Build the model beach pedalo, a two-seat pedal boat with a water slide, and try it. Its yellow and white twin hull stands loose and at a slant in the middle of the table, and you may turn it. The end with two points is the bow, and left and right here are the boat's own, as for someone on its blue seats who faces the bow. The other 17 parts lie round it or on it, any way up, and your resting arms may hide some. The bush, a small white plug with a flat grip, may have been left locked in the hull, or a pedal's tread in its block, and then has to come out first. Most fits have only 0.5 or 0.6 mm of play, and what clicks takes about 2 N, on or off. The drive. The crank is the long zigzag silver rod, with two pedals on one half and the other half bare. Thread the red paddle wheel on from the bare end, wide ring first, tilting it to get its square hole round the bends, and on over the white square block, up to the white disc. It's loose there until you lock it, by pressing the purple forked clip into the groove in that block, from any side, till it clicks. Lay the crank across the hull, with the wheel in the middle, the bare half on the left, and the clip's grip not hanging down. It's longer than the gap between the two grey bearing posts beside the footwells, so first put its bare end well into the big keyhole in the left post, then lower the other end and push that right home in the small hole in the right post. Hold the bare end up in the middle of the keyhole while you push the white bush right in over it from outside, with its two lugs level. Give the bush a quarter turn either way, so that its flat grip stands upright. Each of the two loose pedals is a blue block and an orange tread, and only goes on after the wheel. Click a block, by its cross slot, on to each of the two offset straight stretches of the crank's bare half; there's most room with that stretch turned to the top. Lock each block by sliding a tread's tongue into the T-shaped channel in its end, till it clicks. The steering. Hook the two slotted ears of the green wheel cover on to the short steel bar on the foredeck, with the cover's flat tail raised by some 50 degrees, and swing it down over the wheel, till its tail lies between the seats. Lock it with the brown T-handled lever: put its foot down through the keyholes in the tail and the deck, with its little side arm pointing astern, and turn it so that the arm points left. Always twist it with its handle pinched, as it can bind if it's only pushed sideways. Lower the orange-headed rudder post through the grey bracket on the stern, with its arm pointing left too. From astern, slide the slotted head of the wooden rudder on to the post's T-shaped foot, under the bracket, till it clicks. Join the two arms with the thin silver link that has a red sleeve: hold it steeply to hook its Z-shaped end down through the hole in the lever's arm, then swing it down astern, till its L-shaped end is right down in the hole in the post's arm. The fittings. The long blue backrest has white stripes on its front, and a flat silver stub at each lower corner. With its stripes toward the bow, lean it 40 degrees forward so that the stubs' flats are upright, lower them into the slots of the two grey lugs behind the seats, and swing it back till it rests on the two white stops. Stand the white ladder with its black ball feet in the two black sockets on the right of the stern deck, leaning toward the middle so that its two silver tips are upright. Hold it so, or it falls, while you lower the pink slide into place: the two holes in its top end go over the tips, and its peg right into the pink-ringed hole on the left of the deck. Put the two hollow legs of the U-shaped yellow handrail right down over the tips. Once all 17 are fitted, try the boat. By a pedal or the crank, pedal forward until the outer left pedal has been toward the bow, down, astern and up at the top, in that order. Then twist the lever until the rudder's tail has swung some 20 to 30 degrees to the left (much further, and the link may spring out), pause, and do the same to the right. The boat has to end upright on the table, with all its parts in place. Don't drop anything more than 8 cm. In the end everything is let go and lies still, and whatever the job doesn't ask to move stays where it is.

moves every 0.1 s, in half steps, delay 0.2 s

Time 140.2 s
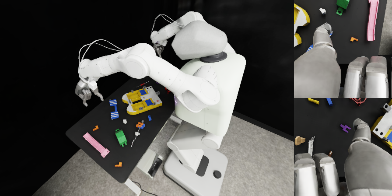C548 R538672530556578472516457411095e577577484 L420657374535584459406529480095e495575361

R519500510501508502500 L494492479
R516498509501508502500 L494494479
R518498513498510501500e499496496 L493492475498500501500
R520500514498512501500e497496497 L492492473e501498504
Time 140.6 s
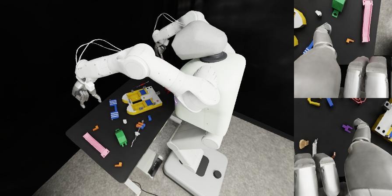C548 R541672532554578469511457411095e579577485 L419655370535583457407529479095e495574359

R519500510501510502500 L491492476496500500500e501500504
R519498512501510502500 L491490478
R519498512499508503500 L493494477
R517500511498508501500 L494494479498500501500
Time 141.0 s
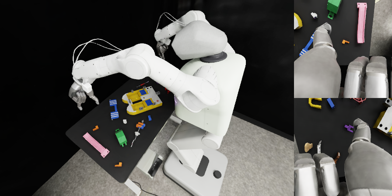C548 R546672534549579464504456410095e580576485 L417653364535582455406528479095e495574359

R508500505e494498496 L495496487
R510500505500504500500e493496494 L496496489
R510500505501504502500 L496494484497500499500
R511500507501506502500 L496494484e500502506
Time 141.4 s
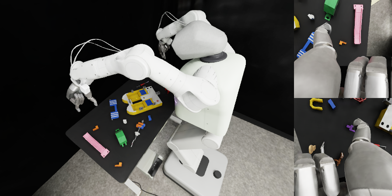C548 R548672536547579461500456410095e581576486 L416652361535582455406528478095e494574357

R511498507500506500500 L495496487e501502508
R509498507500506500500 L494496489
R508500505 L496496489498502501500
R508500505500504500500 L496498489
